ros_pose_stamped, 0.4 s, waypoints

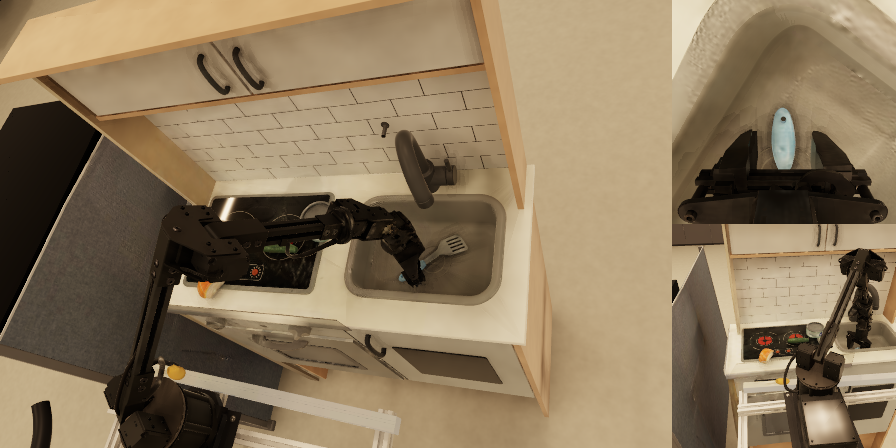R 317 -224 22, 1 1 -100, 80 60 1, 42. Camera 24 -500 767, 39 46 -80, 25 -88 -40
pose: {position: {x: 0.3169, y: -0.2236, z: 0.0224}, orientation: {x: 0.447, y: 0.895, z: 0.004, w: 0.001}}
gripper: {position: 0.0415}

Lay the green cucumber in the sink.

pose: {position: {x: 0.3174, y: -0.2187, z: 0.0947}, orientation: {x: 0.459, y: 0.888, z: 0.003, w: 0.002}}
gripper: {position: 0.0422}
